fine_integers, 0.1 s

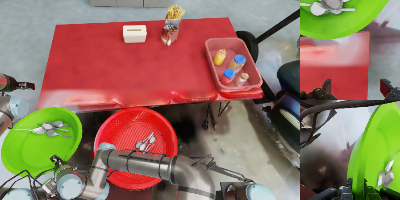R 179 405 139, 43 50 -75, 57 49 66, 18. L 520 599 274, 42 0 -91, 0 100 0, 87. Camera -2 -2 1078, 49 -4 -87, -2 -100 3
17862,40471,13914,10996,25267,9955,1802,51955,59884,27440,-42,27108,6,8702

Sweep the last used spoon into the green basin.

21735,40270,13227,10832,25390,9979,16,51960,59872,27428,-32,27112,0,8730
